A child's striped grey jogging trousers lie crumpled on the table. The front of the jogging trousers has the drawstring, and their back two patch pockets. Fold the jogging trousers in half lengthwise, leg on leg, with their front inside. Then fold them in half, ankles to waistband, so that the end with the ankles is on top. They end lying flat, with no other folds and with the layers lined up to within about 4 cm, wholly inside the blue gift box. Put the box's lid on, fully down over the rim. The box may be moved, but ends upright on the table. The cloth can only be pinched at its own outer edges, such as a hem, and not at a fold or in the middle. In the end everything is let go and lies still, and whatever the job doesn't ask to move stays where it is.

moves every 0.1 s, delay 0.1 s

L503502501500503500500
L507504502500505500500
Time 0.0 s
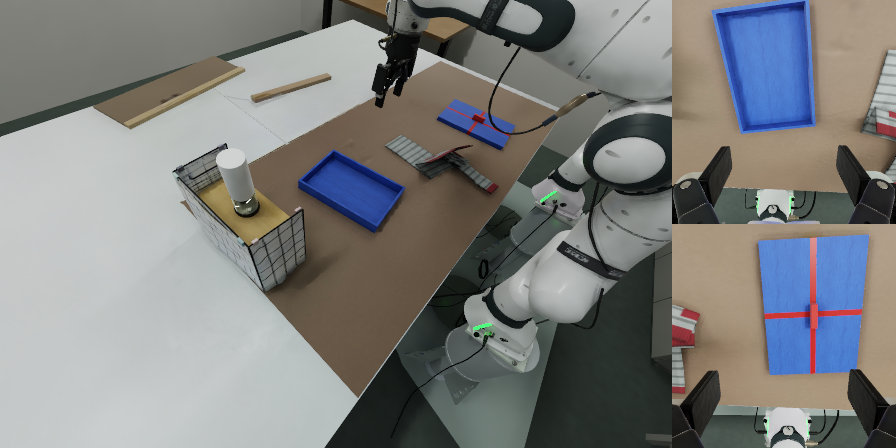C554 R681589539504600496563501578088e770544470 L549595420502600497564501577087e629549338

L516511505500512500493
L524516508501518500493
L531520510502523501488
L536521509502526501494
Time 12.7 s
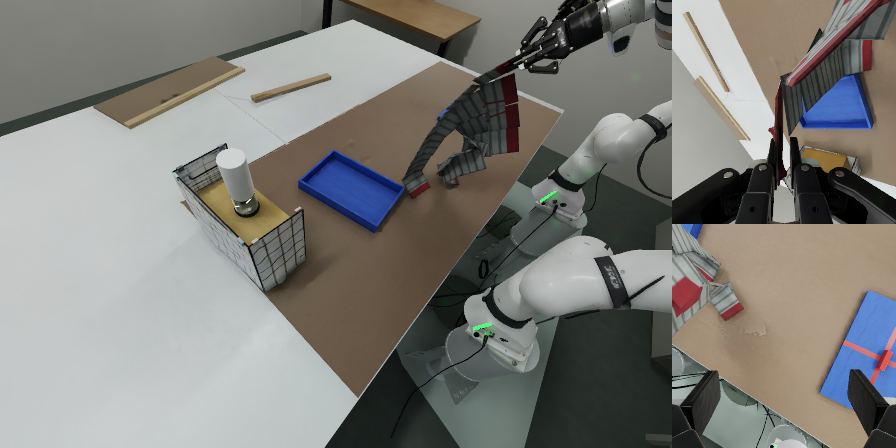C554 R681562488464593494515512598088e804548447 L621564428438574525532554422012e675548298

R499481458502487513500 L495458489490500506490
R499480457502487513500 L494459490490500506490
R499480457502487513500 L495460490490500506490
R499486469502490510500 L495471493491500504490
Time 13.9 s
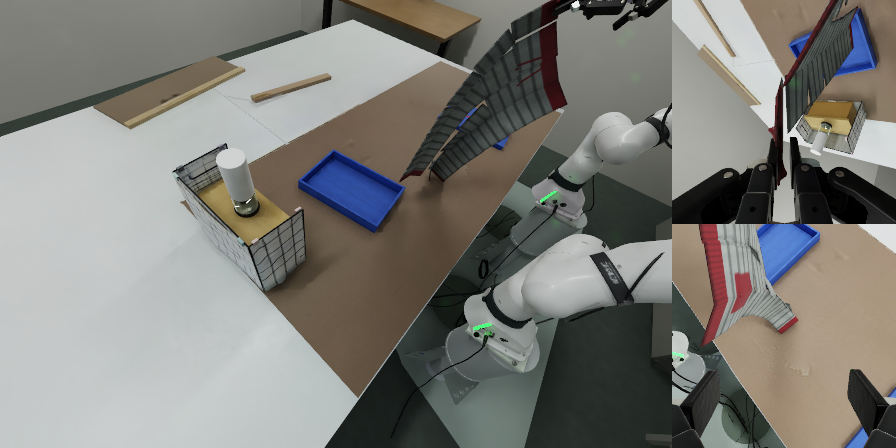C554 R681545455442580483480507598088e819555444 L621531419426566515525548416012e673546307

R499486472501491509500 L495474494492500503490
R498488476501492508500 L494478495492500502490
R497489478501492508500 L494480495492500502490
R497491480501493507500 L495483496493500501490
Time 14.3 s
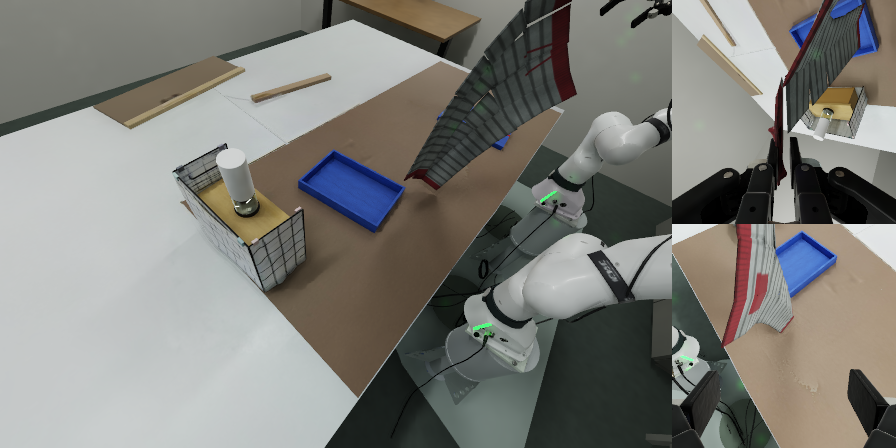C554 R682541447438576479473504596088e822556444 L620524418424563513524546415012e672545311

R497492483501494506500 L495486496494500501490
R497493486501495505500 L495488496494501501490
R497494488501495505500 L495490496494501501490
R497494489500495505500 L496491496494500501490
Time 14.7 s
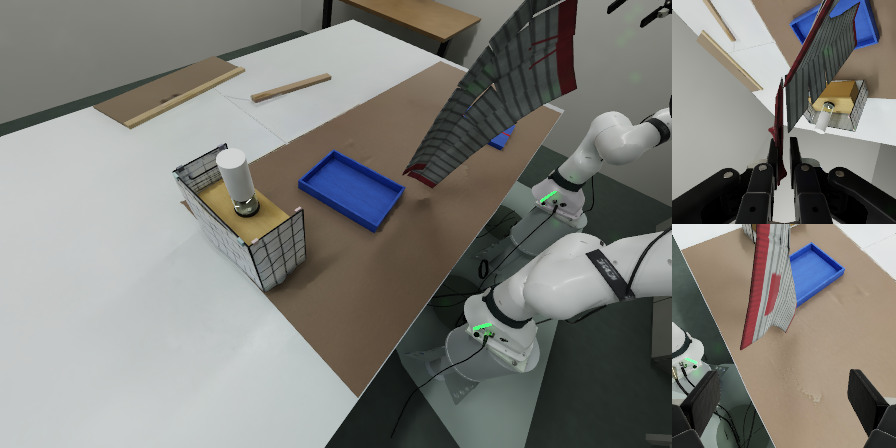C554 R682539443436574477468502595088e823557445 L620520417423562512523545414012e671545313

R497494489500496505500 L496492496494500501490
R498494489500496505500 L496492496494500501490
R498495491500497504500 L495494497494500500490
R498497493500497503500 L495497497495501500490
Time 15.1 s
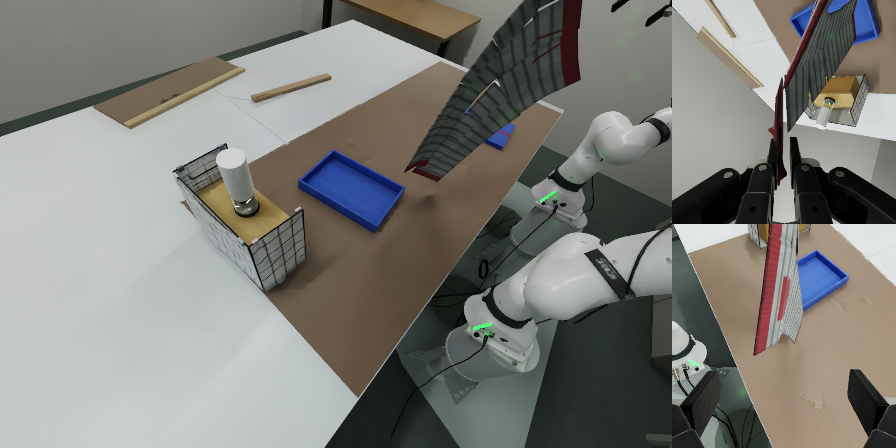C554 R681537440435572476466501594088e823557445 L621517416422561511523545414012e670545315

R498498496500498503500 L495499498495501499490
R497498497500498503500 L495500498495501500490
R497498497500498503500 L495500498495500500490
R497499497500498503500 L495501498495500500490
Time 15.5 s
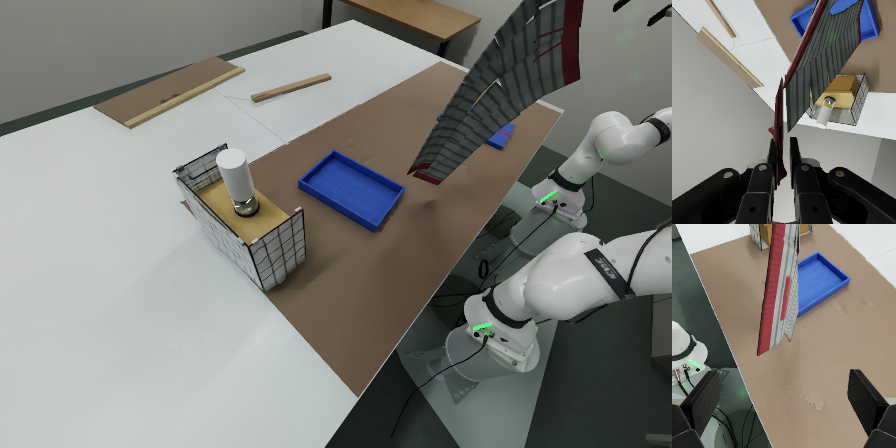C554 R681537440435572475465501594088e824557445 L620517416422562510523544413012e670545315

R498499498 L496501499496500499490
L497500500
hold
hold
